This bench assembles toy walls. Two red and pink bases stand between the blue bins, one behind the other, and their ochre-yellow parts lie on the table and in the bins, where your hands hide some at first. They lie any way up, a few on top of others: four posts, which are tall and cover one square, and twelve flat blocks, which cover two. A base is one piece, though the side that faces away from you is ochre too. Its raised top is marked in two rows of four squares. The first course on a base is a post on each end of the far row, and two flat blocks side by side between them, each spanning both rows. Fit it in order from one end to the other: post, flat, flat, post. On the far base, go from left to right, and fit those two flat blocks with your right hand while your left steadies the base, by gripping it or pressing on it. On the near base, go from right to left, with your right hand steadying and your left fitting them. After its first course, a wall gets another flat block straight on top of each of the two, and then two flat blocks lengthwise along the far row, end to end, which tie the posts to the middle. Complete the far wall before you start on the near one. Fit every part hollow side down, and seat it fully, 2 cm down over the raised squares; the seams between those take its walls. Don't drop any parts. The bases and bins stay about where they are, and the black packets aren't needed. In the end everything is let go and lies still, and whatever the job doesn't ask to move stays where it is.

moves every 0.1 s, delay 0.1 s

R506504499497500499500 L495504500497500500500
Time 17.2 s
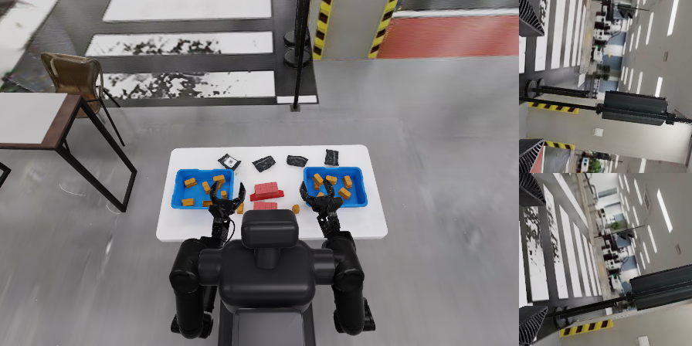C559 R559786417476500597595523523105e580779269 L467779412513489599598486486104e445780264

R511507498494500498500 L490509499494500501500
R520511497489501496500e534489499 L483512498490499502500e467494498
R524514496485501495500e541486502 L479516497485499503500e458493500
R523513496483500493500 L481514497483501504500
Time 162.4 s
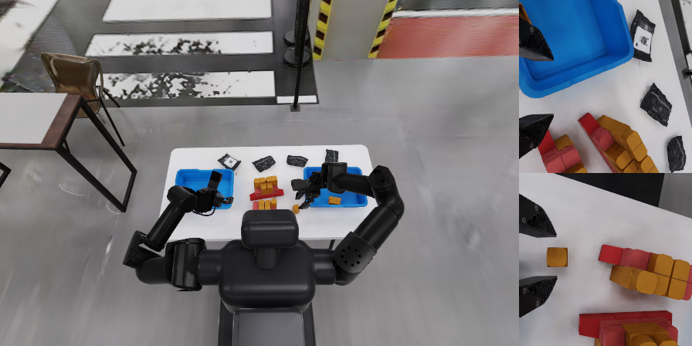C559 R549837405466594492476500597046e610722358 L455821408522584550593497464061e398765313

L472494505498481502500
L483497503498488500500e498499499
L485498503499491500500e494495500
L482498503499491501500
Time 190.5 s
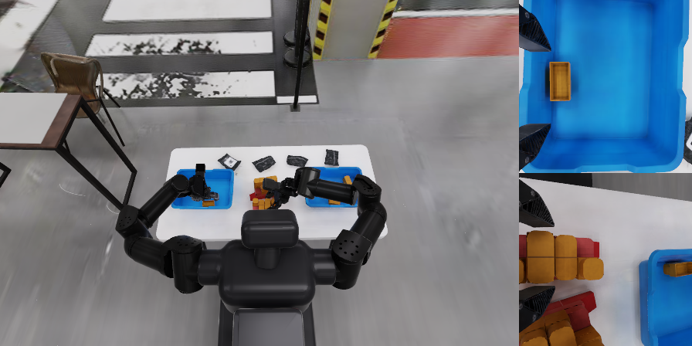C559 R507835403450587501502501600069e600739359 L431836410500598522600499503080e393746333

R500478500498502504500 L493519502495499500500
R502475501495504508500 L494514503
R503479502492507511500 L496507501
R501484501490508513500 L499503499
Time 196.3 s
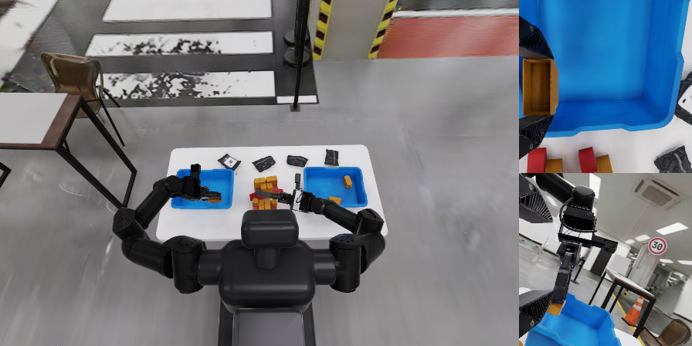C559 R492803405402493517502589546077e602763339 L441835412534590526594466495062e390744330

L517485498505504483490e494501487
L517486498505504483490e496503488
L518486498505504482490
L515486498505503482490
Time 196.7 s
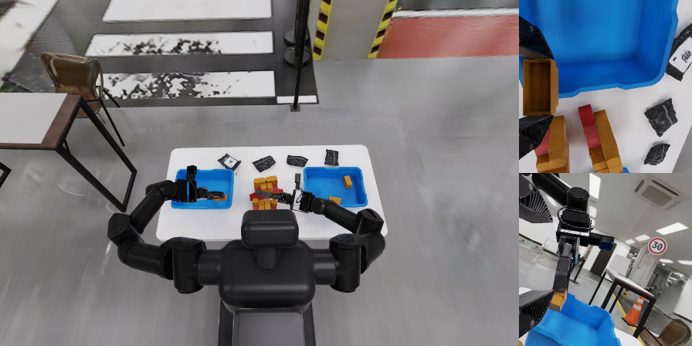C559 R492803405402493517502589546077e602763339 L450827411561574529579441484062e387744325

L514487498505503483490
L513488498505503483490
L514487498505503483490
L515488498505504483490
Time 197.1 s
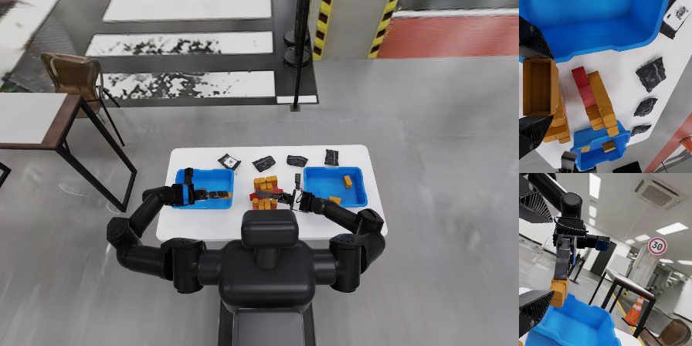C559 R492803405402493517502589546077e602763339 L456822410577556531563426476062e387745323

L516487498505504482490
L516488498504503482490
L516488497504503483490
L517487497504504483490
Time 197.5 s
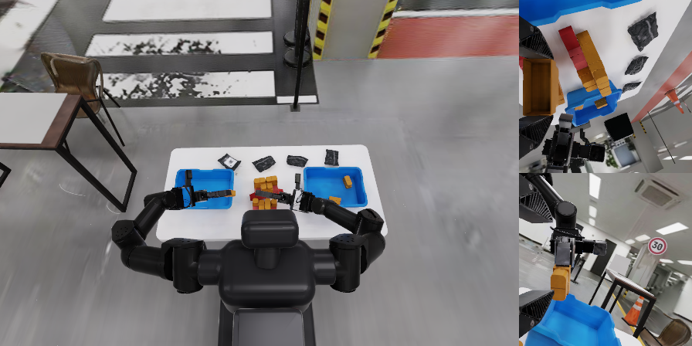C559 R492803405402493517502589546077e602763339 L464814410592528529537413466062e391751323

L518486498505504482490
L518486498505503483490
L511493498502502490490
L509495498501502493490
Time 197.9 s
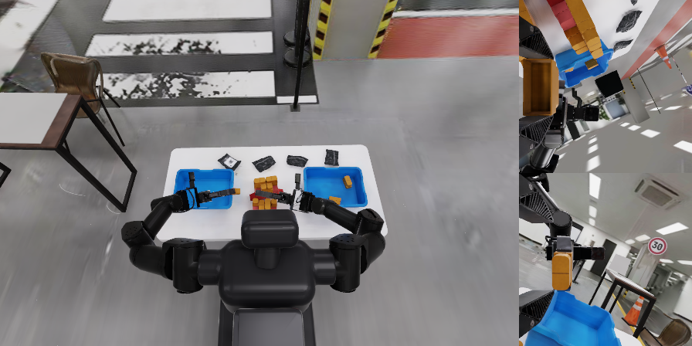C559 R492803405402493517502589546077e602763339 L471809409597506525516410459062e395756325

L510492499502501492490
L512490500503501492490
L509493499502501494490
L506495500501501496490
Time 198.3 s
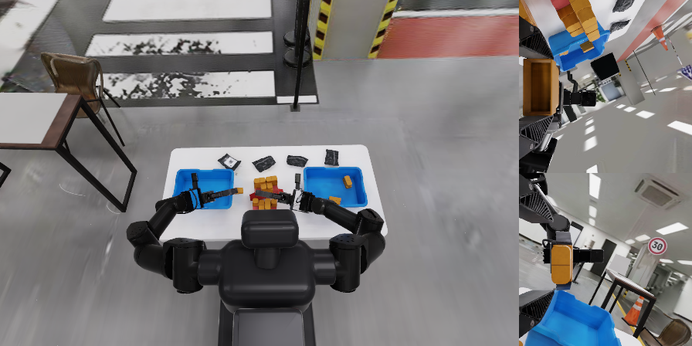C559 R492803405402493517502589546077e602763339 L475805408597494523505410456062e398759327

L504496499501501497490
L505496499501501497490
L506496500501501497490
L506496500501500497490
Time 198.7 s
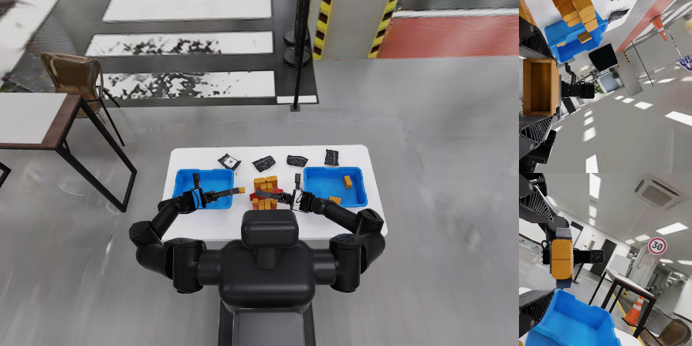C559 R492803405402493517502589546077e602763339 L477803408597490521500411455062e400760327

L504496500501500497490
L502497499
hold
hold
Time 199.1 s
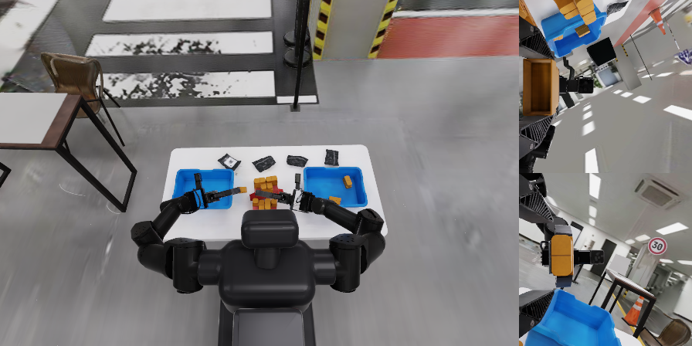C559 R492803405402493517502589546077e602763340 L479802408597487521498411454062e401761327

hold
R495499501
R490498502
R484497502
R483498503
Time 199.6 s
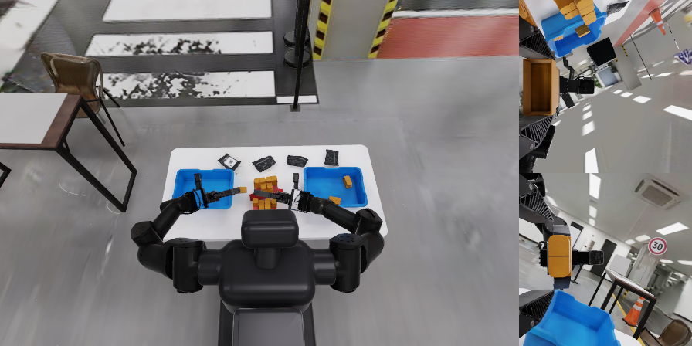C559 R489803405402493517502589546077e601763340 L479802408597487521498411454062e401761327

R484497503
R490498503
R492499502
R493500502
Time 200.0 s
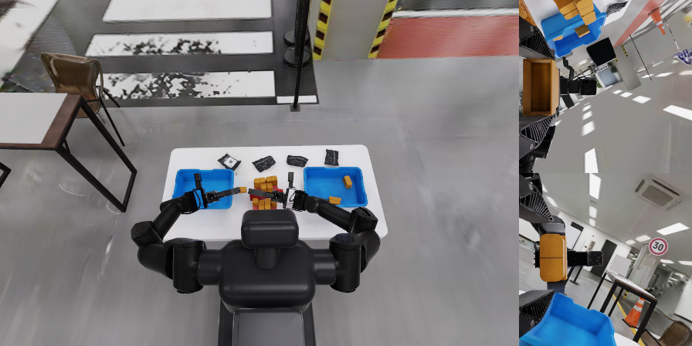C559 R483802406402493517501589546077e598764342 L478802408597487521498411454062e401761327

R492499502
R493500502
R493500502
R494500502
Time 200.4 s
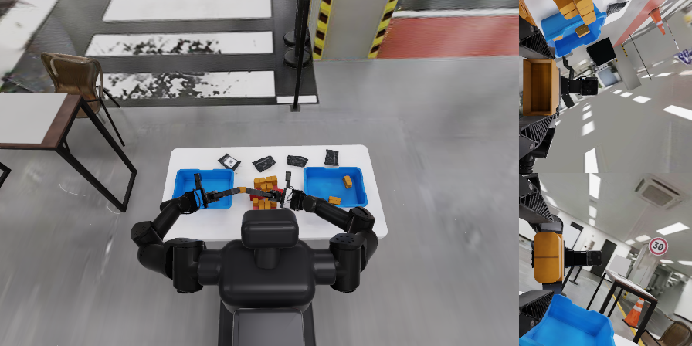C559 R480802407402493517501589545077e595765343 L478802408597487521498411454062e401761327

R495499502
R498500501501501500460
R500500500501501500460
R500501499500500500460
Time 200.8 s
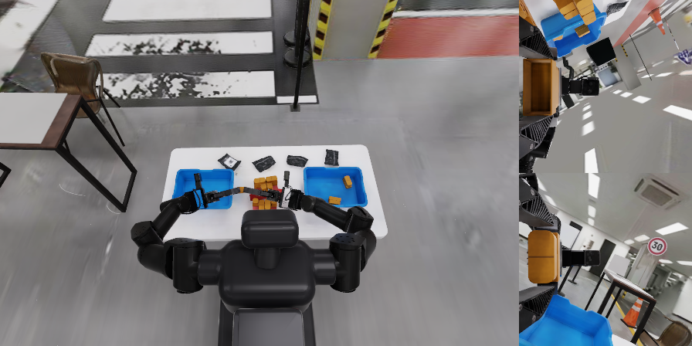C559 R479801408402493518502589546057e594765343 L478802408597487521498411454062e401761327

R500500499500499500460
R500500499500500500460
R500500499500500500460
hold
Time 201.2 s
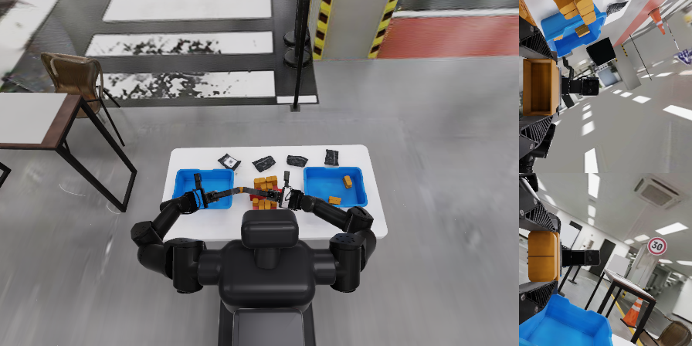C559 R479802408402493518502589546057e594765343 L478802407597487521498411454062e401761327

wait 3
L501500501500500500515
L500500501500500500515
L501500500500500500514
L500500500500500501507
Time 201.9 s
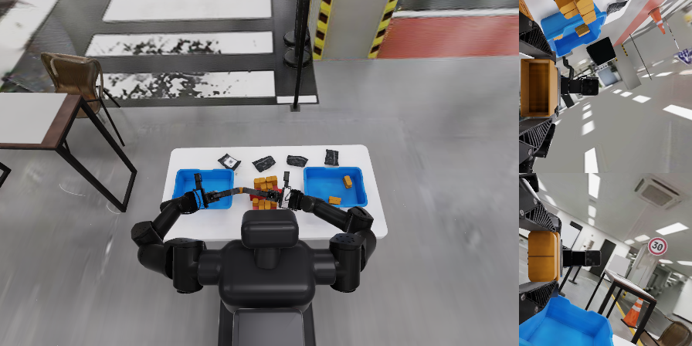C559 R478802407402493518502589546057e594765343 L479802407597487521498411454072e401761327

hold
hold
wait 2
L494501499
L487502498
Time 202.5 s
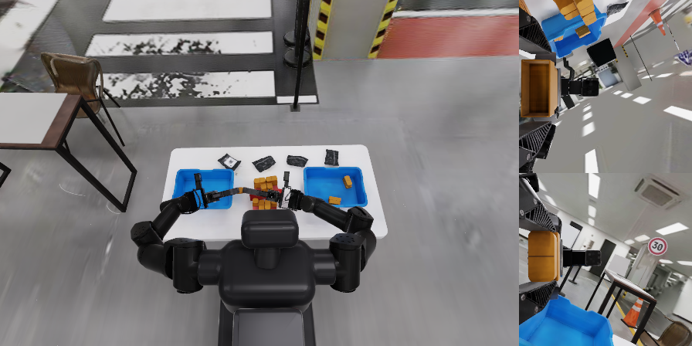C559 R478802407402493518502589546057e594765343 L478802407597487521498411454076e400760327

L476505496499499502500
L468507495499498505500
R502502500501498497490 L471509496498496511484
R505504499503497495490 L479508498498494516484
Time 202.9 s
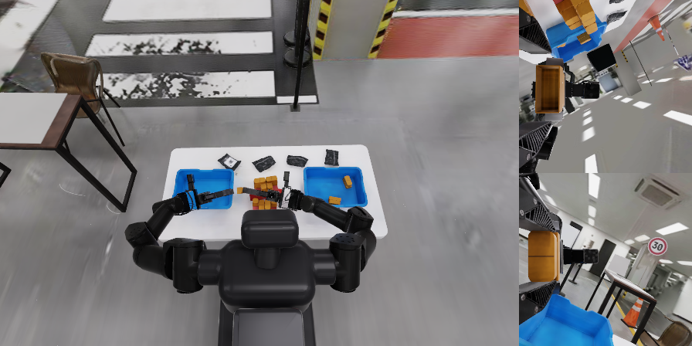C559 R479802407402494517502589546057e595764344 L467804407597496525507411456074e395756324

R508506499506495490490 L486504498499494517487
R509508497508492487490 L488504498499494517495
R509505498509491486490 L489504498498494516500
R508505499510491485490 L490504498498494516500
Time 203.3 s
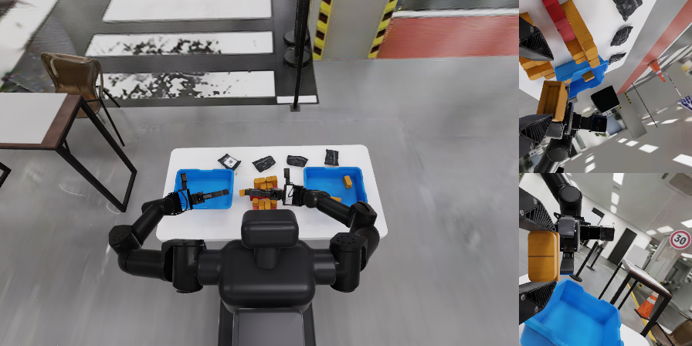C559 R482805406401509507512582556057e597759347 L461807407592521534534415460061e386747317

R507505498510490485490 L490504498498494517500
R507504499510490485490 L491504498499494517500
R508504499509491485490 L491503499499494517500
R507504499509491485490 L492504499498494517500
